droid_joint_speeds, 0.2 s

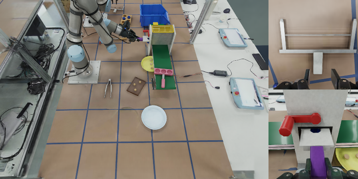R joints 114 -66 142 -224 -111 12, 468 -124 150, 86 -1 -50, -1 -100 0, 27. L joints -19 -72 -144 -62 88 -7, 213 560 94, -2 -14 -99, 98 -18 1, 41. Camera 427 -1124 998, 0 50 -87, 100 -1 -1

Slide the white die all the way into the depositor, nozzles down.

[-0.04, 0.02, -0.06, 0.03, 0.03, -0.02, 1.00, 0.00, 0.00, 0.00, 0.00, 0.00, 0.00, 0.53]
